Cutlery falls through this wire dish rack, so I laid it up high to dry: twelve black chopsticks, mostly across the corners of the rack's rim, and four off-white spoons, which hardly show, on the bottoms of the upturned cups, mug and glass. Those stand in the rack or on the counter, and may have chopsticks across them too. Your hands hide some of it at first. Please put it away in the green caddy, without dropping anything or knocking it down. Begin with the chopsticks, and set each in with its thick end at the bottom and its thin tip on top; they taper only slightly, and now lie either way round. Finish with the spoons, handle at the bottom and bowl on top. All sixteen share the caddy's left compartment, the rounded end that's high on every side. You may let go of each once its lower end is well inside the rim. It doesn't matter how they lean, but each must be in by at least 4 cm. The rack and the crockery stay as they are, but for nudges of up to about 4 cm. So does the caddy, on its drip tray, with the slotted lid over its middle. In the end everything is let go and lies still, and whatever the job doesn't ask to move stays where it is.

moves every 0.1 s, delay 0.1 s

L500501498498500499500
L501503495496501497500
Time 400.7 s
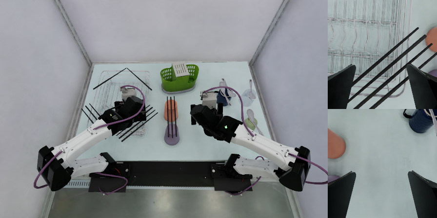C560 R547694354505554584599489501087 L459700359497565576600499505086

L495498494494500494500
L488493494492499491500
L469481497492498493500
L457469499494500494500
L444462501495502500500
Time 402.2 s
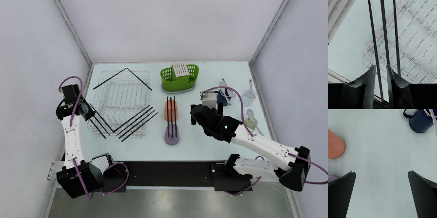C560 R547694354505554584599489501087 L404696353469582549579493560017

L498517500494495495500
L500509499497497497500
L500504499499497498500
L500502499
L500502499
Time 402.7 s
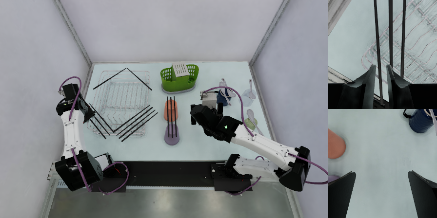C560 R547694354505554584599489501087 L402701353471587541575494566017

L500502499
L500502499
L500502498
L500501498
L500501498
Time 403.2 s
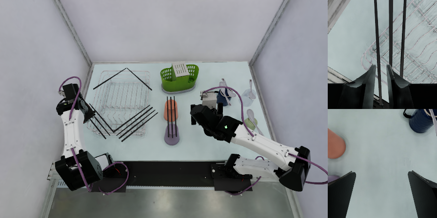C560 R547694354505554584599489501087 L403702353471587540574494567017

hold
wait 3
L498505499498500499500
L497510499496499498500
L497514500494499498500
L499515501494500497500
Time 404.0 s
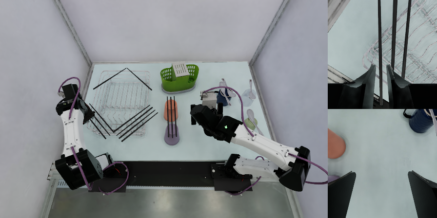C560 R547694354505554584599489501087 L402703352472588537573495569017

L500509502496501498500
L500503501
hold
L500498501
L501498501
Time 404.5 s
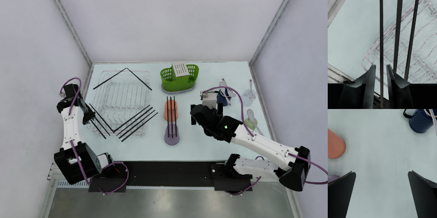C560 R547694354505554584599489501087 L402707352474591533572496569017

L501498501
L501498501
L500499501
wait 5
L500503501499500500500
L500508502497500499500
L500514502494500498500
L500519502491500497500
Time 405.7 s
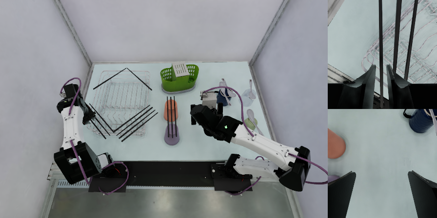C560 R547694354505554584599489501087 L402707352474591532573497569017

L500517501492500497500
L500513501494500498500
L500506501
L500503501
hold
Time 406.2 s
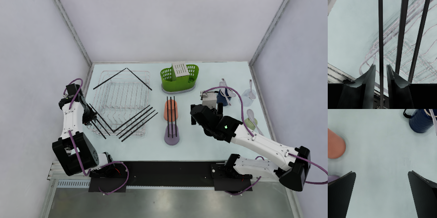C560 R547694354505554584599489501087 L402713352478595524573500569017

hold
hold
hold
hold
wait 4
L499499501500500501483
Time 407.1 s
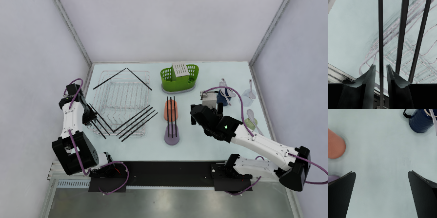C560 R547694354505554584599489501087 L402713352478595523573500569017

L499499501500500501483
L499499501500500501491
L498499501501500501495
L498499501500500501495
L498499501500500501495
L499497501502500501495
L498494501503499501495
L498481500509499504495
L498467500515499507495
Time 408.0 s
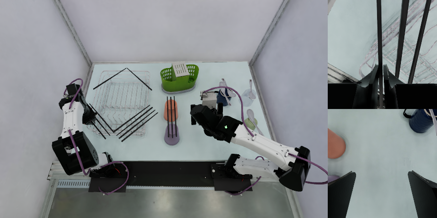C560 R547694354505554584599489501087 L402713352478595523573500569006

L505446506524503510495
L512433511529507512495
L526428524530514510495
L536426536530519508495
L546426546530523505495
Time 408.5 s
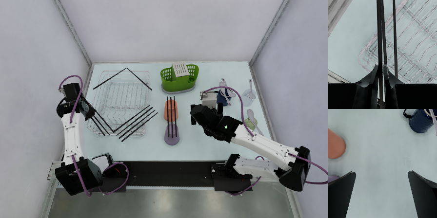C560 R547694354505554584599489501087 L405697354470583547577492563006

L553426550531524502495
L558426554533525497495
L562426557535526494495
L564431562535527490495
L567435565535529488495
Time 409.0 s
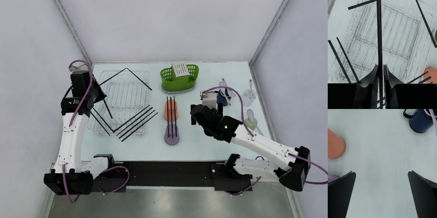C560 R547694354505554584599489501087 L426671373490557582593477528006

L568436567535529486495
L568434567537529486495
L570431564540529486495
L571428561542529486495
L574429554544529487495
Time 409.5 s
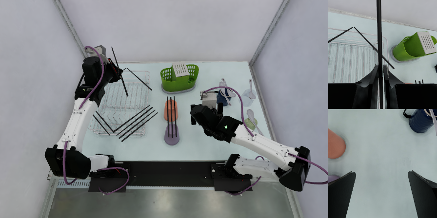C560 R547694354505554584599489501087 L446661396519532593593463493006

L576431548545529487495
L581442539546530490495
L584450531546531493495
L583467522544530498495
L581481515541529501495
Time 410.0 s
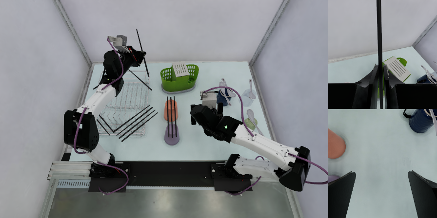C560 R547694354505554584599489501087 L476655422552490585578465448006

L568495507535524504495
L557505503529520504495
L537505499521514504495
L524502498516510503495
L512494496512506502495
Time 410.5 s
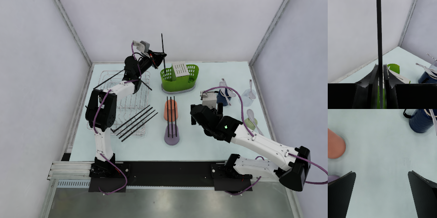C560 R547694354505554584599489501087 L499667429572475565563482424006

L507488495510504500495
L506485494509504500495
L506485494507504500495
L506487494506504500495
L505488494506504500495
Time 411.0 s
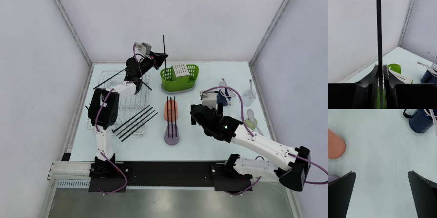C560 R547694354505554584599489501087 L501667430573473563562486422006

L505488494506503500495
L505489495505503500495
L505490495505503500495
L504492496503502500495
L502497498
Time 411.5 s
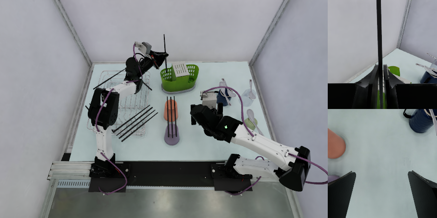C560 R547694354505554584599489501087 L501665429574470560560489421006

hold
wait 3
L501508501498500501495
L502515502497500501495
L503527505495500502495
L504539508492500503495
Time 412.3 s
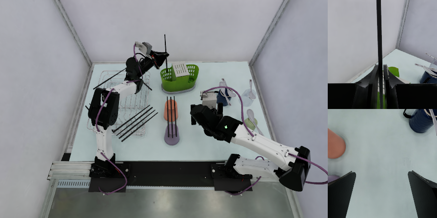C560 R547694354505554584599489501087 L502665429575470559559490420006

L505549510490500504495
L505554510489500504495
L505552509490500504495
L504548507490500503495
L503537504492500503495
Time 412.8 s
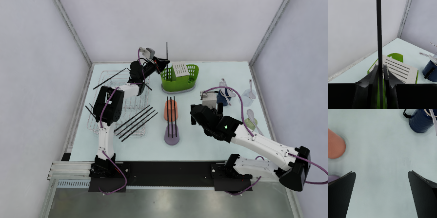C560 R547694354505554584599489501087 L504682432576480562559484421006

L502526502494500502495
L501515500496500501518
L501509499497500501518
L500508499498500501516
L500508499
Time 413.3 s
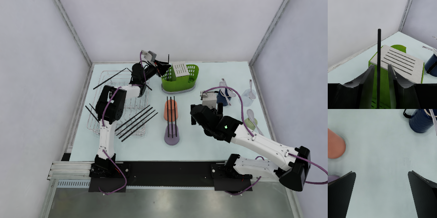C560 R547694354505554584599489501087 L504689433576483562560482422021

L500508499
L500508499
L500508499
R498504496496498499500 L498507498
R497509493491496499500 L496506496497500501500
